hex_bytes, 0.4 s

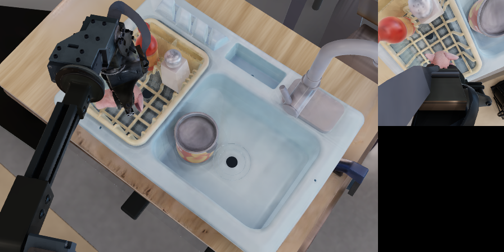R -98 618 278, 0 100 -1, 38 -1 -92, 19. Camera 738, 0 94 34, 100 0 0

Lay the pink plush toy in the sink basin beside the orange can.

8568517907FA7FC80FFFF
